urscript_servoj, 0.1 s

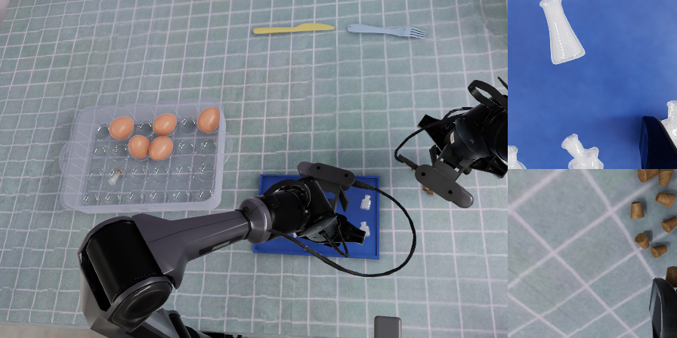R joints 29 99 -59 -5 36 -112, 327 -138 56, 25 5 -97, 57 80 19, 7. L joints -55 98 -52 14 44 -44, 207 74 19, 12 -3 -99, -31 -95 -1, 24. Camera -30 7 863, 38 21 -90, 6 -98 -21
servoj([0.5029, 1.7287, -1.0217, -0.0950, 0.6298, -1.9486]) # right
rq_move(237) # right
servoj([-0.9541, 1.7072, -0.8989, 0.2464, 0.7709, -0.7634]) # left
rq_move(194) # left

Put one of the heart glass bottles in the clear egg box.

servoj([0.5335, 1.6097, -0.8563, -0.2038, 0.3572, -1.8789]) # right
rq_move(250) # right
servoj([-0.9449, 1.7039, -0.8975, 0.2369, 0.7743, -0.7487]) # left
rq_move(209) # left
